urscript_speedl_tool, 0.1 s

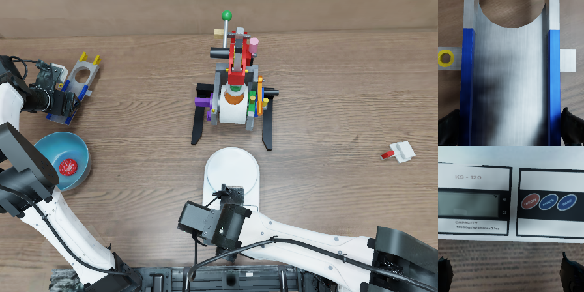R 16 729 60, -2 99 14, 100 2 -2, 70. L -459 734 420, 12 88 47, 97 1 -26, 67. Camera 792, -1 94 35, 100 1 0

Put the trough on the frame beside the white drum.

speedl(in_tool([-0.020, 0.013, 0.071, -0.09, -0.06, 0.02]), a=5) # right
rq_move(58) # right
speedl(in_tool([0.000, 0.000, 0.000, 0.00, 0.00, 0.00]), a=5) # left
rq_move(181) # left
